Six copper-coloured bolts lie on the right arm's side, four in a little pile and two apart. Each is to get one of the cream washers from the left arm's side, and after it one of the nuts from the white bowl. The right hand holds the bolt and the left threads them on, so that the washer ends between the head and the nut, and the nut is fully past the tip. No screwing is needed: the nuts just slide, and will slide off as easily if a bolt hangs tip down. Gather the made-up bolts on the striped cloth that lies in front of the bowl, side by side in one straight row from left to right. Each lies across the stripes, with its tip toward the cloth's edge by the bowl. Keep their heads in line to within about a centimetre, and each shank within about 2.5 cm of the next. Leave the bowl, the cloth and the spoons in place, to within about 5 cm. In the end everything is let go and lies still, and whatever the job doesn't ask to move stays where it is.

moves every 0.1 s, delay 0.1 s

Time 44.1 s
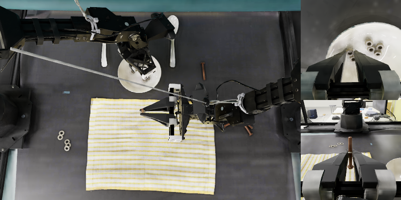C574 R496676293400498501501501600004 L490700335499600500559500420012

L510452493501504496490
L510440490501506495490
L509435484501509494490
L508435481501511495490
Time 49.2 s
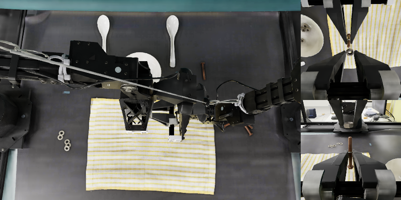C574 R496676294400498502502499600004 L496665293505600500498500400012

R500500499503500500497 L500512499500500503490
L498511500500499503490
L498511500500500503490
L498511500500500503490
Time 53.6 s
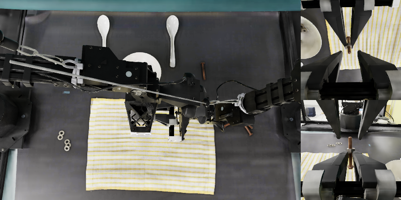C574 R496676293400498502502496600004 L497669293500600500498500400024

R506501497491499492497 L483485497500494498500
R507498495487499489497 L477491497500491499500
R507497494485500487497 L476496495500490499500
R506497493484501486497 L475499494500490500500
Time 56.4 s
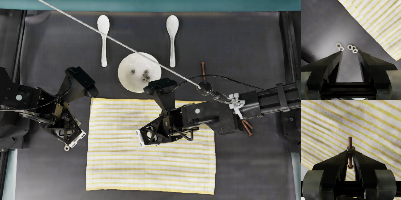C574 R505693279468595497590531530004 L446682284501600499574499433024

R496507499497515485497 L480520498501492501500
R496506499498515485497 L481520499501492501500
R497506499499515485497 L481521499500492502500
R496502500500510491497 L487515500501495502500
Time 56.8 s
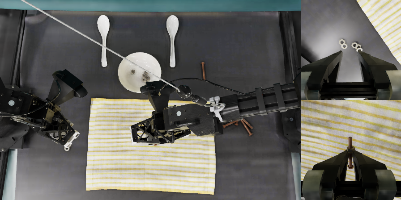C574 R505696279484599498598516513004 L441687283501600499581498441024

R496501500500508493497 L489515500501495502500
R496502500501508493497 L490516500501495502500
R497503500501508493497 L489517500501495502500
R497500500501505496497 L492513501501497502500
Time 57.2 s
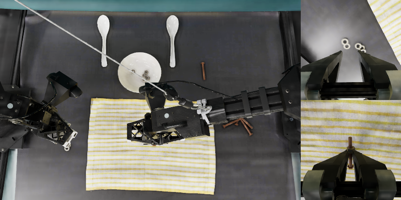C574 R505698279495600499600505501004 L438691283502600499585498447024

R497499500500502497497 L493513501501498502500
R496499501500502498497 L493513501501498502500
R496499500 L493514501501497503500
R496499501501503499497 L494514501501497503500
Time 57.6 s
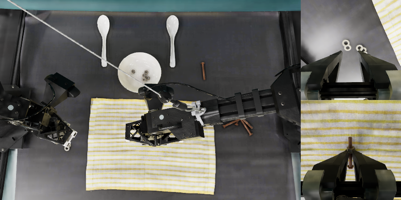C574 R505699279499600499600501498004 L437693282502600499587497450024

R496499501501503499497 L493514501501497503500
R496499501 L493512501501498503500
R496498501 L494509501
R496497500 L494507501
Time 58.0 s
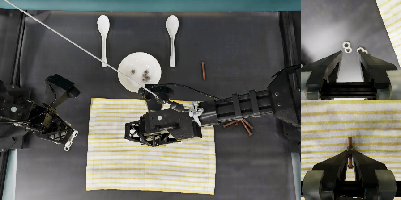C574 R505700279501600499600499495004 L437696282502600499588498453024

R496496501 L494506501
R497497501 L494506501
R495495501 L494505501
R497497501 L496504501
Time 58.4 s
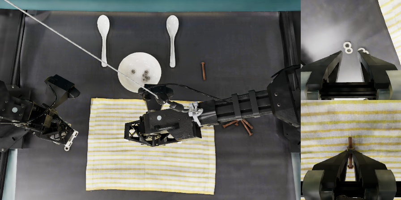C574 R505700279500600500600500495004 L436697282501600499588499453024

R498498501 L497503501
hold
hold
hold
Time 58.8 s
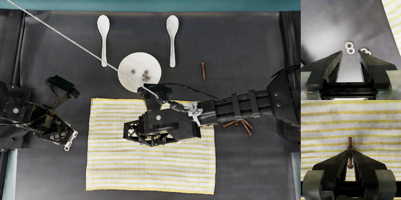C574 R504699279500600500600500495004 L436698283500600500588500453024

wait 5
R501503500500500499497
R503505501
R504507500500500498497
R504507501
R501507501500501499497
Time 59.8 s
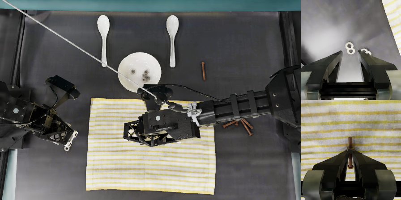C574 R504701279501600500600499495004 L436698283500600500588500453024

R498506499500500501497
R498503499
R499503500
R500503500
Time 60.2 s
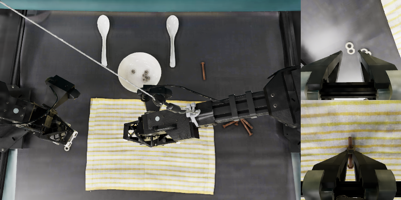C574 R504702279501600500600499495004 L436698283500600500588500453024

hold
R501502500
R502503500
R501502499
R501502500
R502502499
R502502500
R502502500
R502502500
R502502500
R502502500500500499514
R502502499500500499506
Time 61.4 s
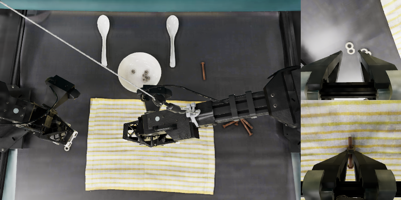C574 R504702279500600500600500495007 L436698283500600500588500453024

R501500500
hold
hold
hold
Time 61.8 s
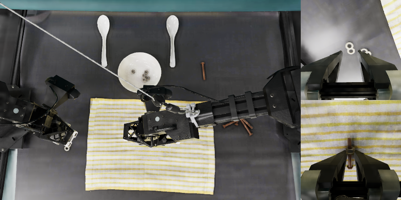C574 R504702279501600500600499495010 L436698283500600500588500453024

hold
R497489500499500503500
R494480500499500505500
R494467505499501505500
R492454510499502506500
R501455520500500505509
R510459529500497504509
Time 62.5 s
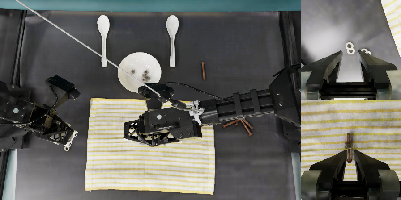C574 R505697279500600499600500494011 L436698283500600500588500453024

R514468530500496503505
R519476533501494502500
R521481533501492502500
R518484531500493503500
